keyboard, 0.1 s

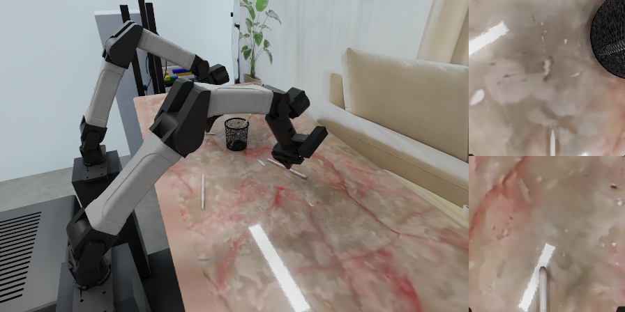R 173 480 672, 49 87 3, -63 38 -67, 32. L -104 503 939, 28 96 -3, -16 1 -99, 33. Camera 530, 0 56 83, 100 0 0

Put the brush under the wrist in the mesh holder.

R> x1 L> f1
